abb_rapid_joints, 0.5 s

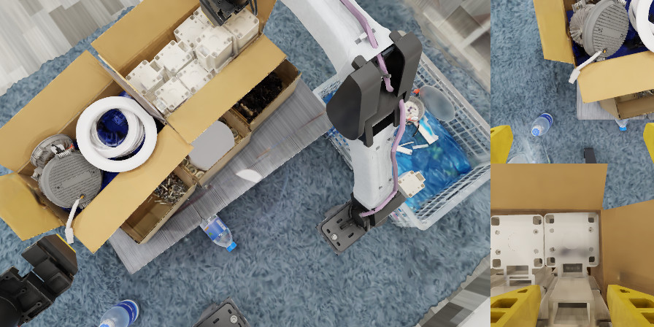R joints -1 126 127 -66 -4 -9, 518 -231 432, 42 6 -91, 15 -99 0, 48. L joints 12 77 99 -84 5 12, 276 275 560, 47 1 -88, -1 -100 -2, 94. Camera 148 -3 996, 15 -11 -98, -61 -79 0
T_ROB_R: MoveAbsJ [-1.1,125.9,126.9,-66.3,-4.1,-8.9], vmax, fine, tool0;
T_ROB_R: g_MoveTo 48.2;
T_ROB_L: MoveAbsJ [12.2,77.4,98.5,-83.7,4.9,11.5], vmax, fine, tool0;
T_ROB_L: g_MoveTo 94.4;

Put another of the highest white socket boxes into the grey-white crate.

T_ROB_R: MoveAbsJ [-1.1,125.4,125.3,-65.5,-4.3,-9.0], vmax, fine, tool0;
T_ROB_R: g_MoveTo 47.7;
